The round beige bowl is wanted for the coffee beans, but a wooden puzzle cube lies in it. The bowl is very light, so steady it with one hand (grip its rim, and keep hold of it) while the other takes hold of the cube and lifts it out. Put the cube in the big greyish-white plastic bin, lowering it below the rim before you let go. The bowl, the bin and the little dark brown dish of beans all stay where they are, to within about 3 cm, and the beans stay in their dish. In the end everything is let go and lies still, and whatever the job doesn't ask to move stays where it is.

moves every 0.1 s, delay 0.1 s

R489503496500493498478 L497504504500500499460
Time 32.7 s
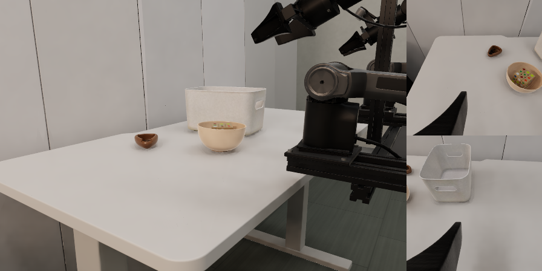C512 R616490537425556536546505589100 L530486419427547550556498583100

R478506492500486496478 L494509508501501498460
R469508488500480494490 L490512513502502497460
R464508486500477494500 L488513516502502496461
R462507485501476493500 L488513517503502495474
R461508484501476493500 L488513517503502496490
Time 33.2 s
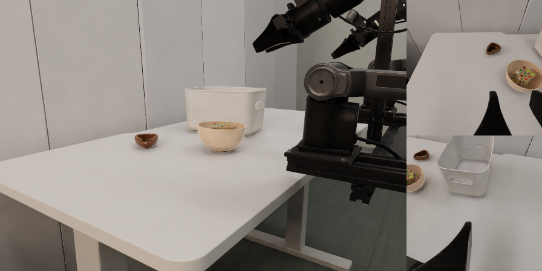C512 R607493533424562518526503597079 L527490422430550551557497582033

R460508483502477494500 L488514517503502495500
R460508483502478494500 L488513517503501496500
R460508482503480494500 L488513517502501496500
R460506482503480495500 L487513516502501497500
R460504481503481496500 L488513516502501496500
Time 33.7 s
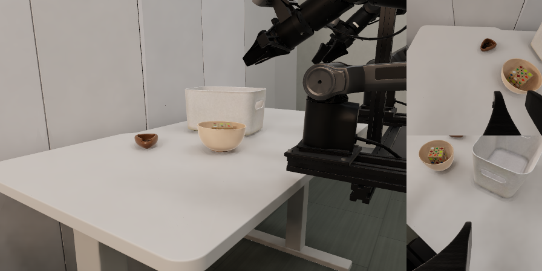C512 R592498525431572495494501600079 L523497428434553553558491581028

R460504481504481496500 L488513517503501496500
R460505480504482496500 L489513517503501496500
R460506479504482497500 L489514516502501496500
R460507479504483497500 L489514517503500496500
R461507479504483497500 L489514517503500496500
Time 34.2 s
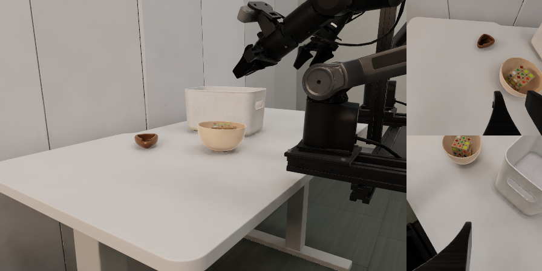C512 R577502517441578480468499595079 L519503434438557554558486580028

R461508479504484497500 L489513517502501497500
R461508479504484498500 L490513517502501497500
R461509479504484498500 L490513517502500497500
R462509479504483498500 L490514517502500497500
R463510478504483498500 L490514517501499497500
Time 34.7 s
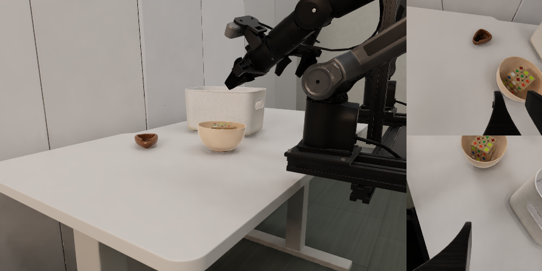C512 R563507509451583473448498586079 L516509440442559556558482580028

R464511477503483497500 L490514516501499497500
R465512477502483497500 L490514516501498497500
R466513477502482497500 L490514516502498497500
R467513477502482498500 L491514516502498497500
R467514477502482498500 L491514517502498498500
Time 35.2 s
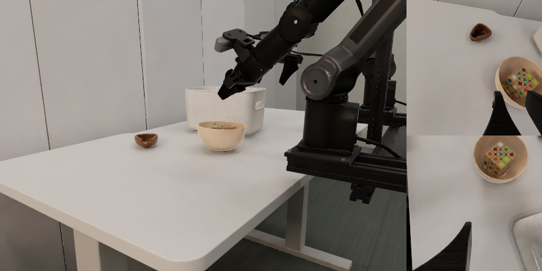C512 R547513500463586466428497570079 L512516447445562555556479580028

R467514477501482498500 L492514517501498499500
R467514478501482498500 L491513518501498499500
R479509485500487498500 L492507512
R481508486500489499500 L492505512
R482508486500489499500 L493505512501498500500
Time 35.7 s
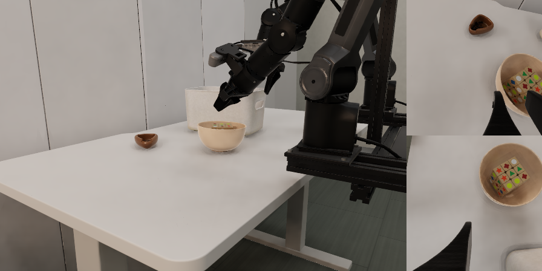C512 R534519492473588460415498553079 L510523452446566553553478582028

R481509486500489500500 L492505513
R488506490500491499500 L493503509
R490505491500492499500 L494502508502498501500
R491504492500493500500 L495502508
R490504493501493500500 L495502508
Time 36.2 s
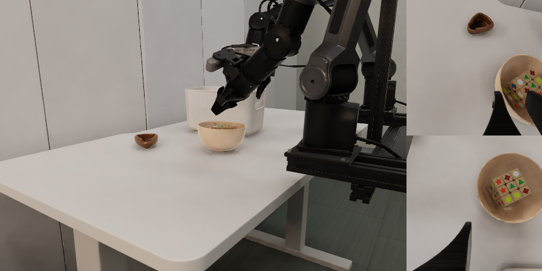C512 R527522488478588457410499544079 L509526455446566552553478582028

R492504494501494500500 L495501507501498500500
R493504494501494500500 L495501506
R494504495501494500500 L495501506
R493504495501494500500 L496502505
R494503495500494500500 L496501505501498501500
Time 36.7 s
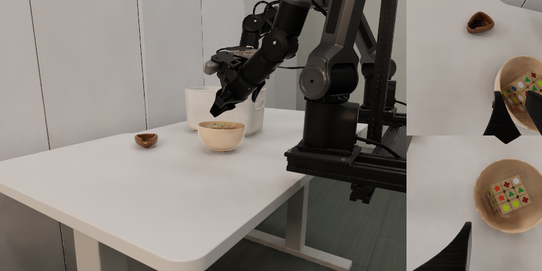C512 R523523486481588456408499538079 L508527457446567552552477583028

R496502496500496500500 L496500505
R498501498500497500500 L496499504
L496498503
L497498502
L497498502
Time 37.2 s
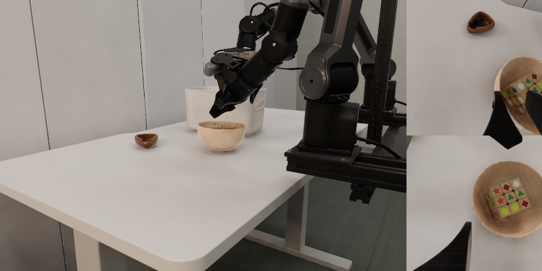C512 R522524485482588456407499536079 L508528458446566551550477583028

L498499502
L499499501
hold
hold
hold
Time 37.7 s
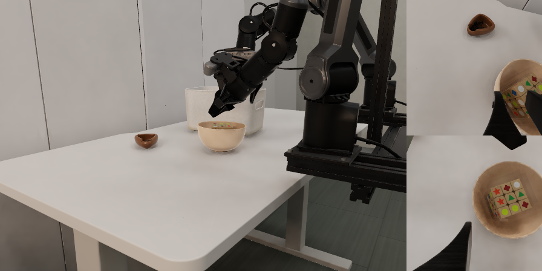C512 R522524485483588456406499534079 L507527458445566551550477583028

R495503495500495501500 L497510504501500500500
R489507491500490501500 L494520508502499500500
R487508489499488502500 L494524510
R489508489499488501500 L495521510503499501500
R491507491499490501500 L496516509
R495503493499494501500 L498509507
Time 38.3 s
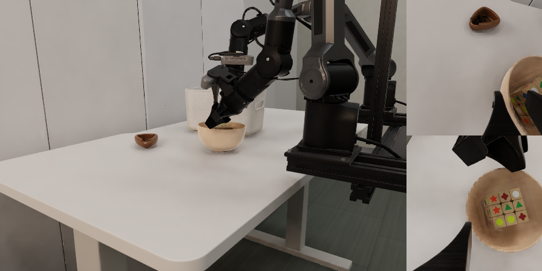C512 R517527482487588453402497521079 L505536461443565550548477584028

R496502494499496500500 L499508507
R495502494 L500508506
R495502494 L500509506
R496503494 L500508505
R496502495499499500500 L500508505
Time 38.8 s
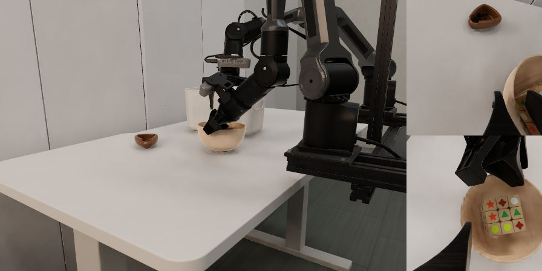C512 R515529480489587452401496516079 L503540463442564551548477584028

R495502495 L500508505
R496502495 L501507504
R498501496 L501504503501501499495
R500500497 L502502502501501499495
L502501501501500499492
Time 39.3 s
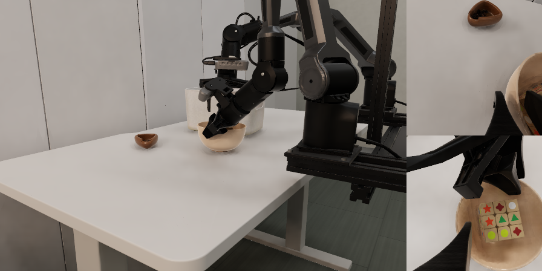C512 R513530479489587452401496515079 L503542464443564551549477584025

L501500501501500499492
L501500501500500499492
L501500501500500499492
L501501500500500499494
L502501499500500499495
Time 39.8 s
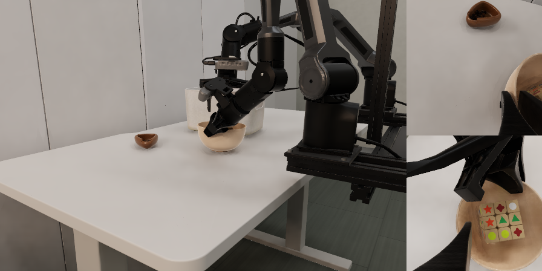C512 R513530478489587452401496515079 L503542464443564552549476584011

L502501499500500499495
L501501499499501500495
L501501499500500500495
L501500499500500500495
L500500499500500500506
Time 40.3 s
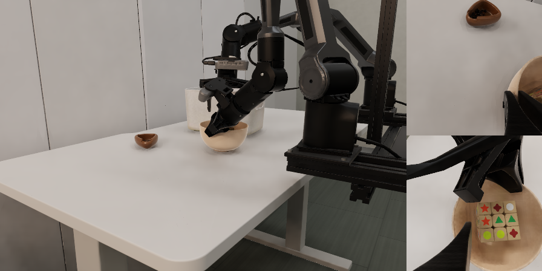C512 R513530478489587452401496515079 L503542464443564552549476584006

hold
hold
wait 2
R499514498501499500500
R499528495501498500500
R498539492
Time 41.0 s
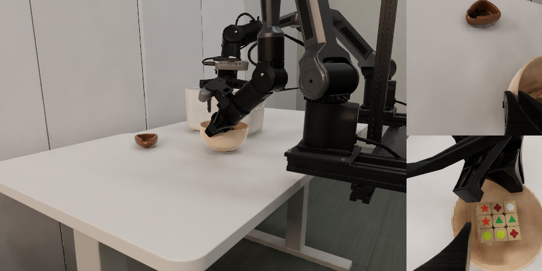C512 R514531478490587452401497515079 L503542464443564552549476584006

R497545491501498500500
R498532494501498501494
R498517498501499501494
R497505500500500502488
R497501501500500502488
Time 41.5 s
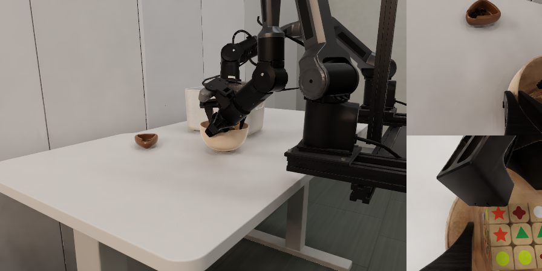C512 R514544475493588452401499513071 L503542464443564552549476584006

R497501501500500502488
R498501502501500501488
R500501501501500500488
R501501501500500500488
R500501501500500500494
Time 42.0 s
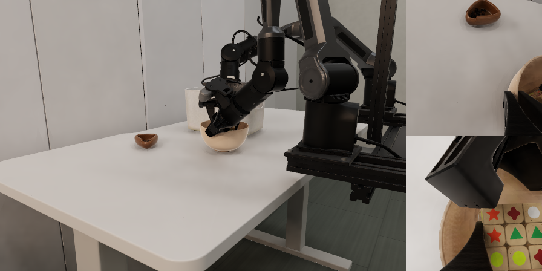C512 R513544475491587452401497513057 L503542464443564552549476584006

R501501501500499500494
R502490502500499500494
R503479503500500500504
R505467506
R507457509
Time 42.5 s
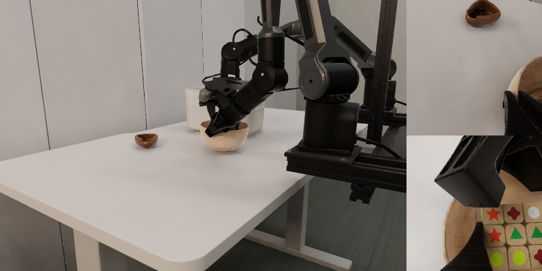C512 R514542475492587452401497512057 L503542464443564552549476584006

R510454513
R513456517
R516460521
R518463522
R512475516
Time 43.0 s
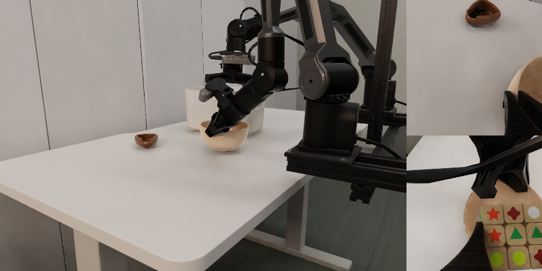C512 R518525480491587452401497512057 L503542464443564552549476584006

R506486509
R502494504
R501497503
R501496502
R500496502
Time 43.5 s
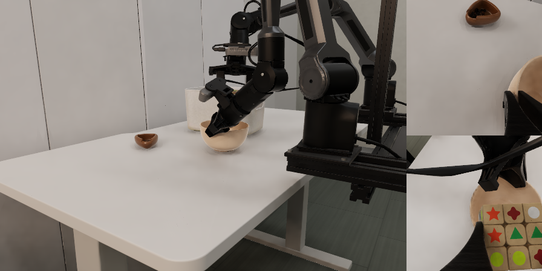C512 R520521483491587452401497513057 L503542464443564552549476584006

R500496502
R500498501
hold
hold
hold
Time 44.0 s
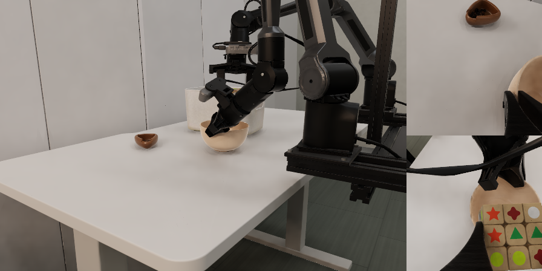C512 R520520483491587452401497513057 L503542464443564552549476584006

hold
R501491508500503500500
R503481517500506501500
R504473524500509502500
R504470528500510502500
R504471529500511502500
R504473529500511502500
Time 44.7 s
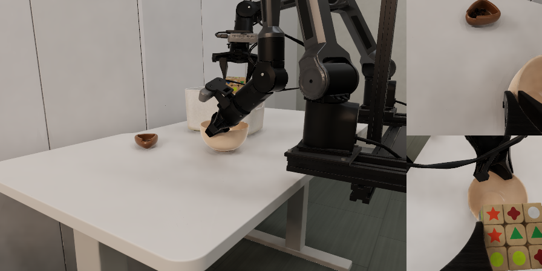C512 R522511491485587453402494521057 L503542464443564552549476584006

R505477531501511501500
R505479533501511501500
R505485537501511501500
R505489539501510500500
R505495540501510500500
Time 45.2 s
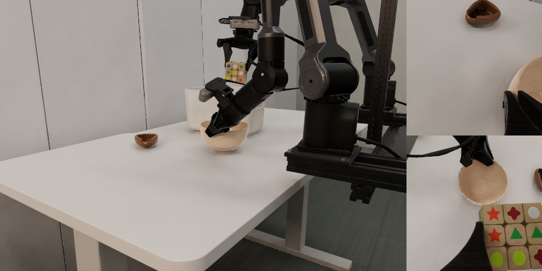C512 R524501505475587457407491535057 L503542464443564552549476584006

R505498540501510499500
R504503540501509499500
R502507540501508498500
R499514537501508498500 L500500500500500500521
R497520534501507497500 L500500500500500500521
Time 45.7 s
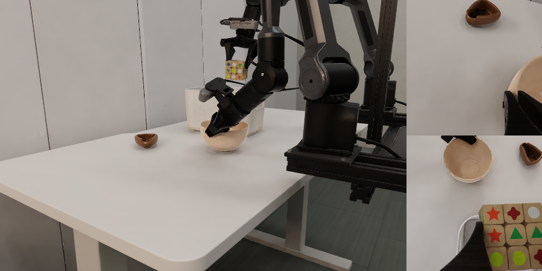C512 R525501522471588462412491547057 L503542464443564552549476584010

R494530528500507496500 L502491497500500500513
R491537524500507496500 L503483493
R487540520500507497500 L506474487
R485541517500507498500 L509471480
R484542515499506498500 L511472474497501499500
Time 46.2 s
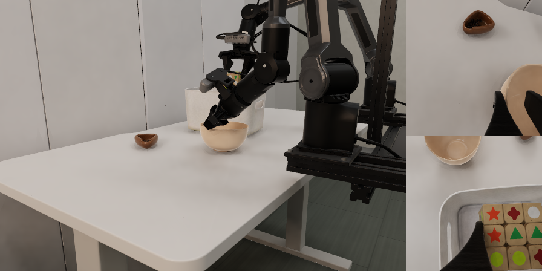C512 R524512533472589465417496555057 L504535464443562554550474583027

R484541513499506498500 L512474472497502499500
R483541510499506499500 L514476470497503500500
R481539508499507500500 L516477470496504501500
R484525505499505501500 L513487479496503500500
R486522503499505501500 L512491480496503500500
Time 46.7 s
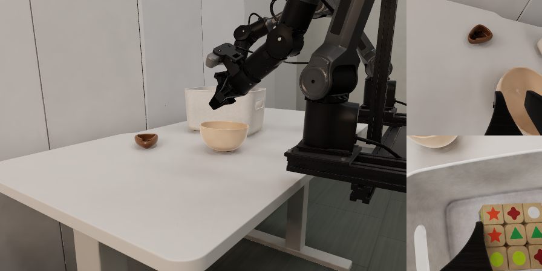C512 R520529537475591466420500561057 L508521454443560555552475582027

R486521502499504502500 L511490480497502501500
R486522502499504502500 L511489480498502501500
R489517501499503501500 L510496486497502500500
R491515500 L508499489497502500500
R493513500 L507500490497502500500
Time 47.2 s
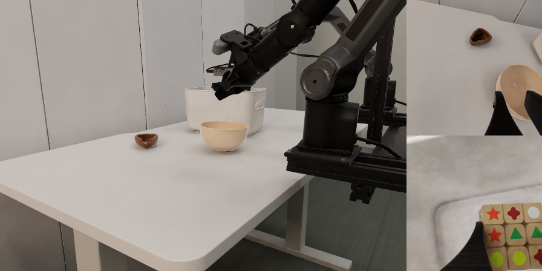C512 R518537537474591466423501563057 L510515448442559556554476581027

R493512500 L506499491
R494512500 L506501492
R495513499 L505501493
R496513499 L505500493499501500500
R497513499 L505499493
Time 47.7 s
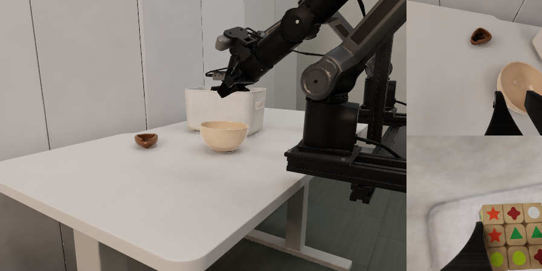C512 R517541538473590467423500564057 L512514446442559556556478580027

R497513499 L504500494
R498510499 L504503495
R498508499 L503504496
R498506499 L502504497
R498506499 L502504497
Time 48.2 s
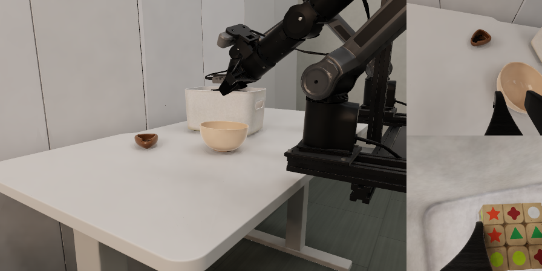C512 R516543538473590467423500563057 L512512445442559557556479580027

R498505499 L502504497
R498505499 L502503497
R499504499 L501502498
R499503499
hold
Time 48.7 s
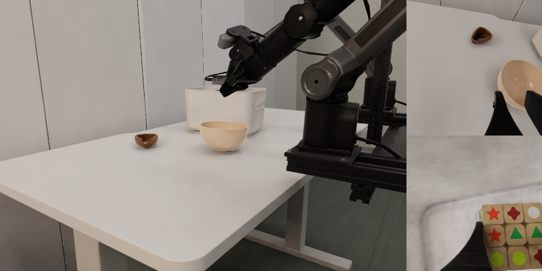C512 R516544538472590466423500564057 L513513444443560556556479580027

hold
hold
hold
hold
R500500500500501500518
R500500500500501500518
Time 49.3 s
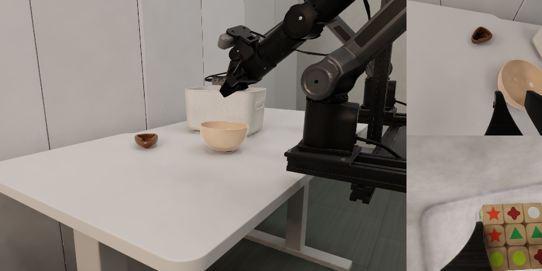C512 R516544538472590466423500564060 L513513444443560556556479580027

R501500500500500500510
hold
hold
hold
R500489500
R500479500
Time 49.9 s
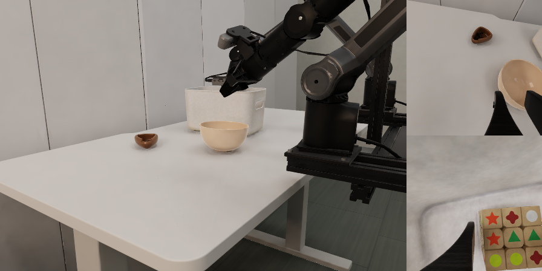C512 R516545538472590466424500565073 L513513444443560556556479580027

R500468500
R501461501
R503458501501500501500
R505458501
R507458500501500501500
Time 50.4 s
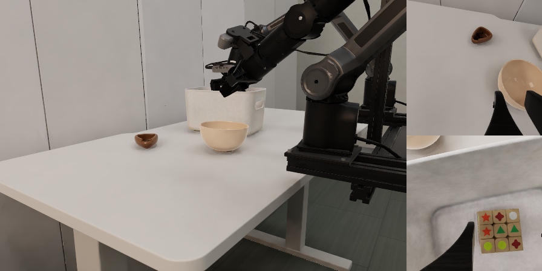C512 R516532538470589467424499565073 L513513444443560556556479580027

R508459500501500501500
R509460500501500502500
R510460501
R511461500501500502500
R512462500
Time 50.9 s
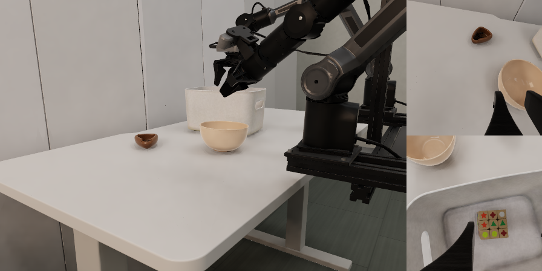C512 R518516537467588467424496565073 L513513444443560556556479580027

R509475501
R506487502
R502495503
R501497503
R501497503
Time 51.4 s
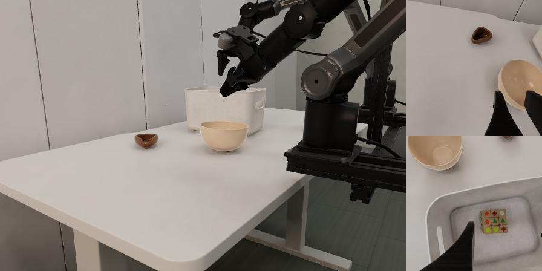C512 R521508536467588466423496564073 L513513444443560556556479580027

R500497503
R500497503
R500497503
hold
hold
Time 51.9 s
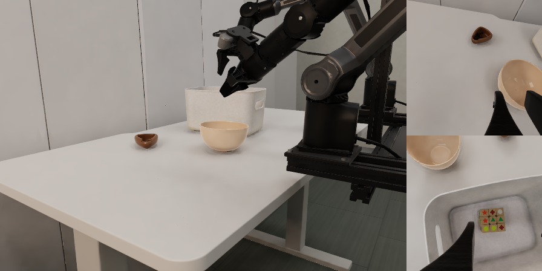C512 R521508537467589468424495565073 L513513444443560556556479580027

hold
hold
hold
hold
hold
